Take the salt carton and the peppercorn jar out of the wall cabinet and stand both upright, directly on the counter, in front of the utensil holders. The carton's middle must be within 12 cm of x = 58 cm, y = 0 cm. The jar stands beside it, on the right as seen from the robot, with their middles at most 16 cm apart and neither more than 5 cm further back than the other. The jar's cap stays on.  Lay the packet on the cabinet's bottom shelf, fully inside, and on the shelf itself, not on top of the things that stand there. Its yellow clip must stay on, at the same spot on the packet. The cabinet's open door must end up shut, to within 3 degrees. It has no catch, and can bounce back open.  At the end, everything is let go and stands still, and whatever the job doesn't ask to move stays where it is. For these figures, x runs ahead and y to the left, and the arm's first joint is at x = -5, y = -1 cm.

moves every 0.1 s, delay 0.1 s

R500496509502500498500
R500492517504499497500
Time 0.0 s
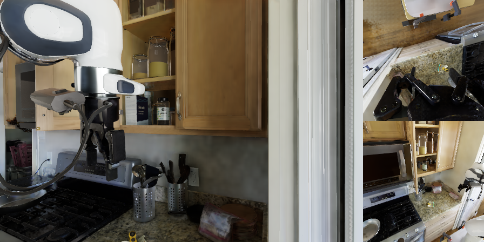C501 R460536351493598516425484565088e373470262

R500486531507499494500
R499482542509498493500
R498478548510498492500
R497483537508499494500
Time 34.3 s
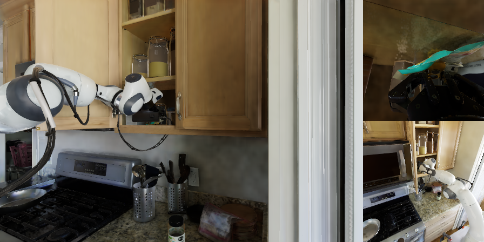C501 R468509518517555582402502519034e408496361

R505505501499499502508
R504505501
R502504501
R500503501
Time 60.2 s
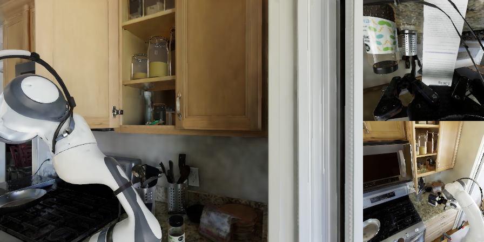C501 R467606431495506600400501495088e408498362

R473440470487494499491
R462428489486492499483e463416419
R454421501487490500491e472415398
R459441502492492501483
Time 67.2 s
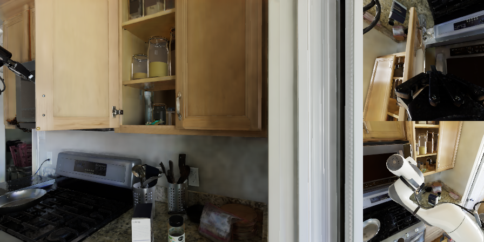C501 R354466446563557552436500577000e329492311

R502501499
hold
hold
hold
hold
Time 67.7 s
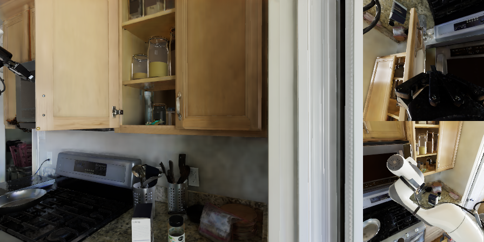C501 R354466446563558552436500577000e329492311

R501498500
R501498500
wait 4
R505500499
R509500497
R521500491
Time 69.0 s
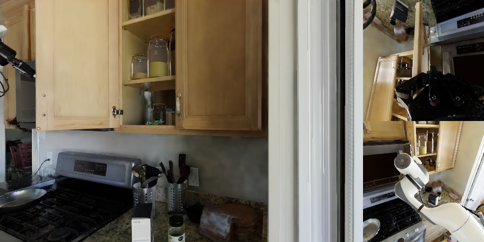C501 R363465442564557552437498578000e328491306

R533504481499499497500
R533504479499498497500
R531503479499498497500
R534503477499498497500
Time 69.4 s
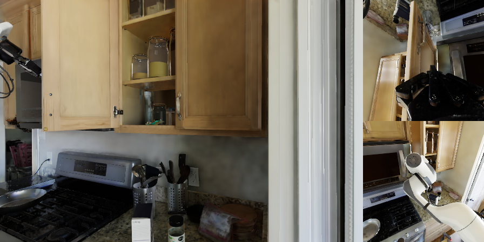C501 R373465436564556553437498578000e328491299

R536503476499498497500
R534503478499498497500
R537503479499498497500
R539503480499498497500
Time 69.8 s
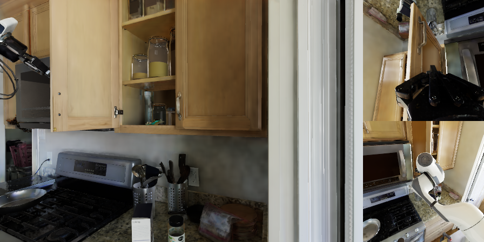C501 R383465430564556553437498578000e327491293

R538503482498498497500
R540503484498497498500
R542503485499496498500
R541502487499495498500
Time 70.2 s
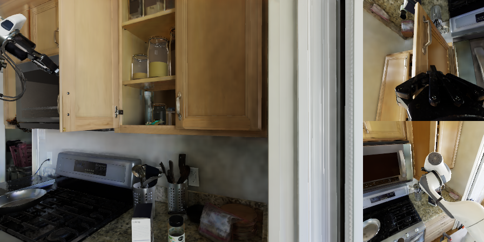C501 R397465424564555554437498577000e328491289

R542503490499494498500
R542503494498493498500
R542504498498493499500
R543504502499492500500
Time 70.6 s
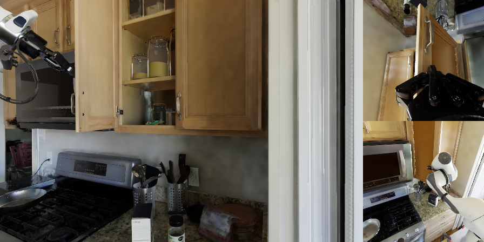C501 R411465419564553556435499576000e330489286

R543503505499492500500
R541503507499492500500
R541502510499491501500
R541501512499491501500
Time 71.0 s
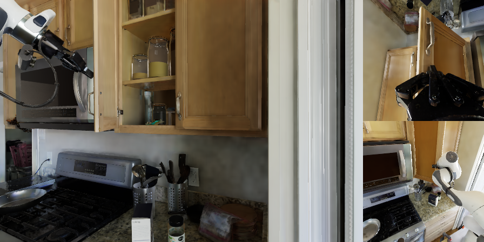C501 R426465418563552558432500573000e335484286

R538501514499491501500
R538501517500491501500
R538500520500491501500
R532500519500492501500
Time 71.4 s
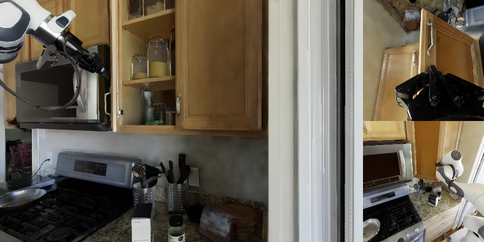C501 R439466420560552561429500570000e342478288

R534499522500491501500
R535496524500491501500
R528494523501492501500
R530492527501492501500
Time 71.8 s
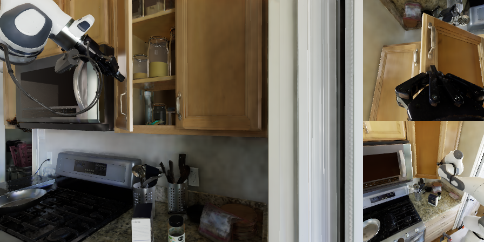C501 R451468423557552563426501567000e350472291

R532491530501492500500
R523490526501493500500
R527490527501493500500e539483516
R530489529501493500500e542484518
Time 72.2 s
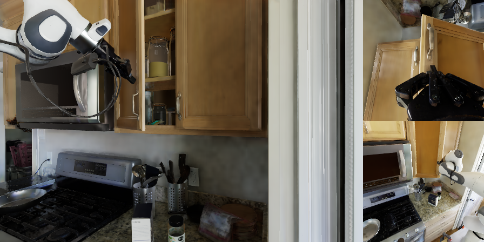C501 R459468429554552566423500563000e358467294

R533489531500493500500
R536490534500493500500
R534490535500493499500
R533489534501493499500
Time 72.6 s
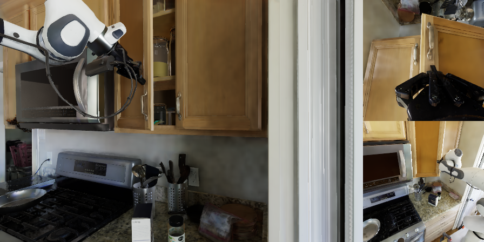C501 R466468434552552568420499561000e367464298

R531489533501494499500
R528488533501494499500
R526488532500494499500
R526487531501495499500
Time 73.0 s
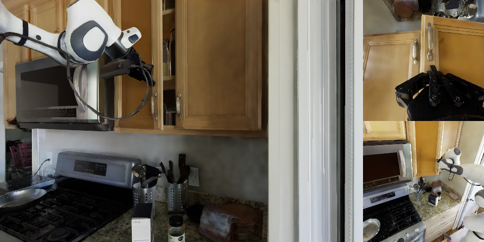C501 R475469442548552571417499556000e379462303

R525487528501495498500
R523487526501496498500
R520488523501496499500
R517487521501497499500
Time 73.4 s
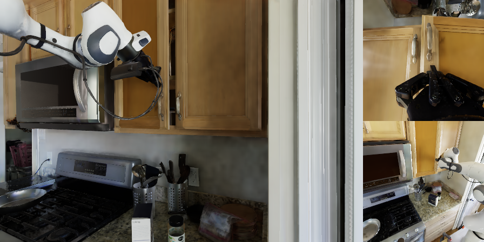C501 R480469448546551572416500554000e387461307

R516487519501497499500
R516487518501497500500
R516488517
R516488517
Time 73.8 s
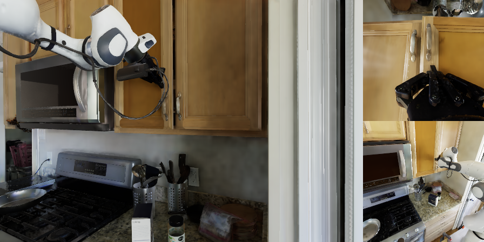C501 R483468453545551574414501551000e393462310

R515489514502499501500
R513489512
R511489508
R509489505
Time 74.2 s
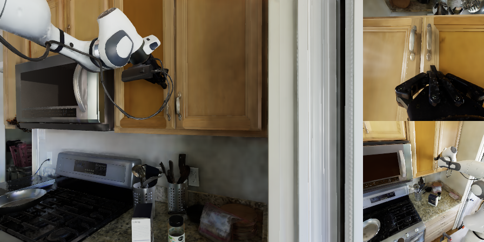C501 R486468458543551575413501549000e399462312

R507489503
R507489501
R506489500
R506489500
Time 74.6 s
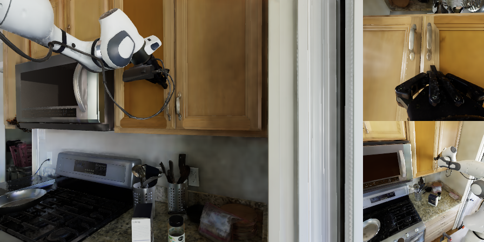C501 R486468459543550575413501549000e400463313

R505492497
R502496494
R495500486499500501514
R489502478499499501511
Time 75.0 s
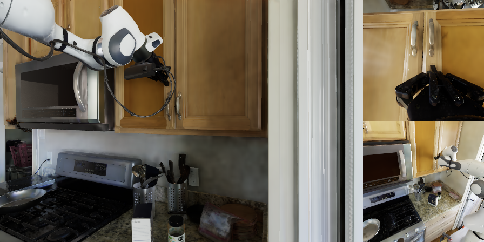C501 R488465458544549575413500550000e400463313

R483504468498499500540
R481507460497500499531
R484508461497500499530
R485509462497501498540
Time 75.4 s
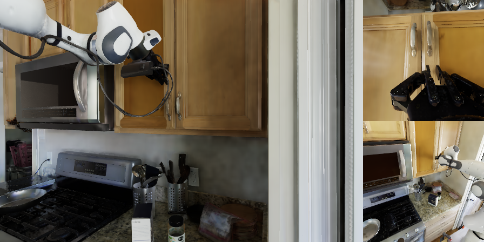C501 R485464454542549577413497549026e395462311

R486510465497500498540
R487511469497500499536
R487510472498500499527
R489509475498499499519
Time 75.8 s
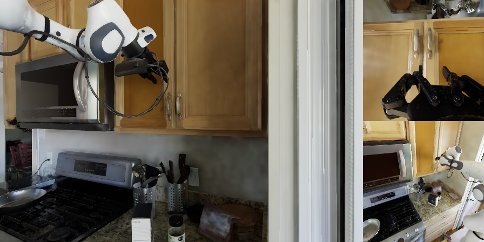C501 R483465447543549576413499550061e388461307

R490508479498499499510
R491507480498499499514
R491507481499499500513
R490507481499499500510
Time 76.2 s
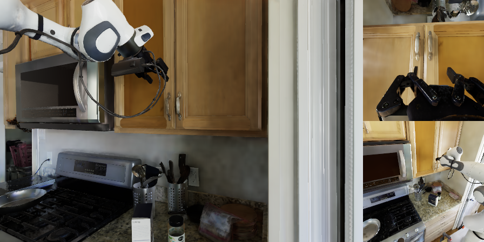C501 R481466444544549575414499550083e384461305

R490507482
R491506484
R492506486
R494505488
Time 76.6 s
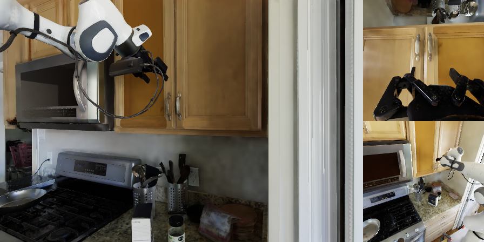C501 R480466442544549575414499551088e382461304

R494505489
R495505489
R494505490
R495504491
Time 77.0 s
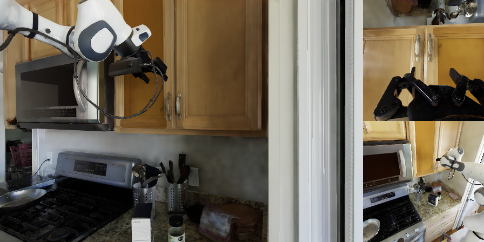C501 R480467441543550575414499550088e382461304

R496502493
R497501496
hold
hold
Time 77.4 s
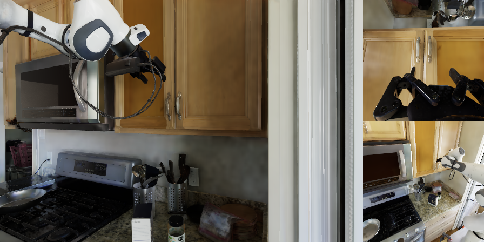C501 R479467439543550575413500550088e380461302

R501501502
R502500502
R502500502
R502499502
R501499502
R501499502
R501499502
R501499502
R501499502
R501499502
R501498502
R501498502
R500497502
R500498502
R500498502
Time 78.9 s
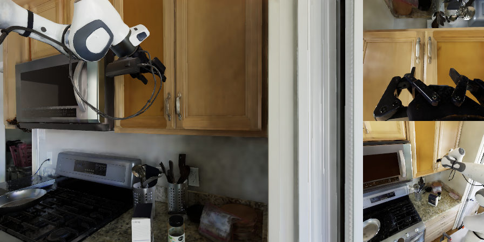C501 R479468439543550575413500550088e379461302

hold
hold
hold
hold
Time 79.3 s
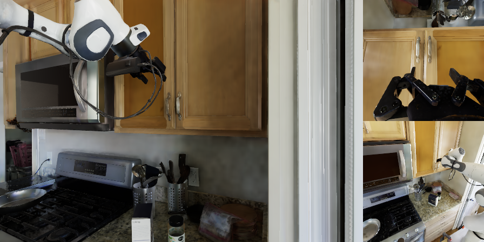C501 R479467439543550575413500550088e380461302

done
